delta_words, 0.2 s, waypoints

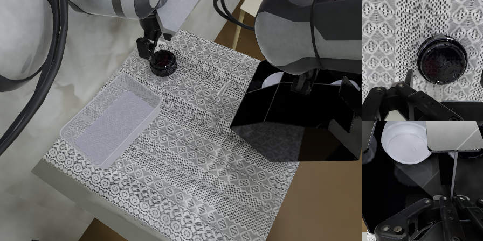R 211 515 327, 17 98 -10, -48 -1 -88, 4. L -115 644 567, -1 100 -1, -48 -1 -88, 88. Camera 713, -7 88 46, 100 8 0

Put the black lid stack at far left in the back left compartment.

R right 0 tipaway 0 close 4 L down 3 near 1 tipaway 0
